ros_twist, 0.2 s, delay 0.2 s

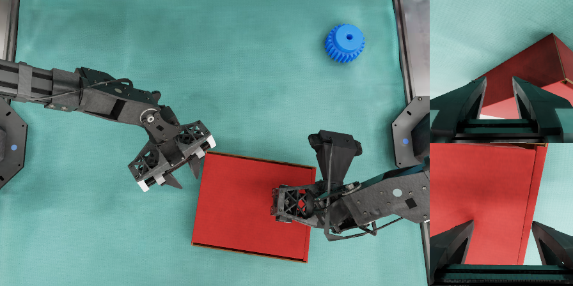R -128 -159 67, 2 17 -98, -12 -98 -17, 66. L -67 50 55, -40 -25 -88, 55 -83 -1, 30. Camera -160 13 786, 22 -2 -98, -1 -100 2

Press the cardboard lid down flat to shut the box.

right_twist: {linear: {x: -0.004, y: -0.031, z: 0.106}, angular: {x: 0.00, y: 0.00, z: 0.00}}
right_gripper: {position: 0.066}
left_twist: {linear: {x: 0.012, y: 0.076, z: 0.111}, angular: {x: 0.00, y: 0.00, z: 0.00}}
left_gripper: {position: 0.030}
